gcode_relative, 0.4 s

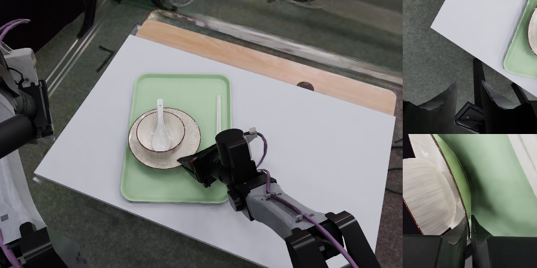R 349 234 52, 36 73 -58, -35 -47 -81, 3. L 221 462 244, 33 24 -92, 58 -82 0, 29. Camera 37 64 837, 44 18 -88, 37 -93 0

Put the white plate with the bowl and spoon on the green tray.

T1 G91 G1 X-0.7 Y-0.2 Z-3.0 A-0.2 B0.3 C0.0 S0.0
T2 G91 G1 X0.0 Y0.0 Z0.0 A0.0 B0.0 C0.0 S29.5
